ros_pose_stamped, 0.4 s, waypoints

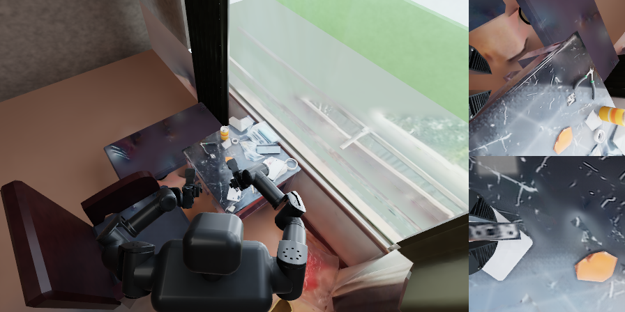R 546 -67 44, 32 16 -93, 49 -87 2, 22. L 490 149 133, 64 -3 -77, -5 -100 0, 19. Camera -100 -40 1354, 54 -1 -84, 2 -100 3
right_pose: {position: {x: 0.5465, y: -0.0668, z: 0.0440}, orientation: {x: -0.950, y: -0.252, z: -0.178, w: 0.038}}
right_gripper: {position: 0.0219}
left_pose: {position: {x: 0.4905, y: 0.1492, z: 0.1334}, orientation: {x: 0.940, y: -0.024, z: 0.341, w: 0.008}}
left_gripper: {position: 0.0188}

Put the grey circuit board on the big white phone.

right_pose: {position: {x: 0.5547, y: -0.0608, z: 0.0448}, orientation: {x: -0.977, y: -0.109, z: -0.183, w: 0.019}}
right_gripper: {position: 0.0101}
left_pose: {position: {x: 0.4904, y: 0.1492, z: 0.1332}, orientation: {x: 0.940, y: -0.024, z: 0.341, w: 0.007}}
left_gripper: {position: 0.0187}
